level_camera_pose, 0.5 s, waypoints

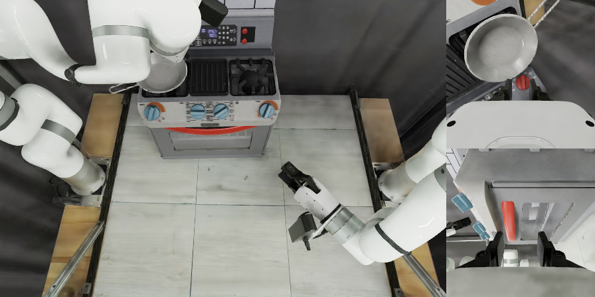R 182 755 287, -66 4 75, 2 100 -3, 44. L -146 513 508, -28 77 58, -86 -47 20, 27. Camera 984, 1 90 43, 100 -1 0
R545689322434504575502600497044 L464628377472577558414453520027

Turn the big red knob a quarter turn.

L465626374473577558414454521028
